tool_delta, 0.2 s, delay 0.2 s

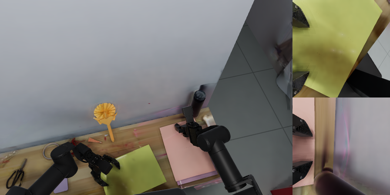R 174 1229 501, -15 82 55, 96 0 27, 52. L -195 1247 227, 44 85 -29, -55 0 -83, 90. Camera 1252, -2 88 48, 100 2 0

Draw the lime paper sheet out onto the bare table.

R500500500500500500499 L478521489495498507501
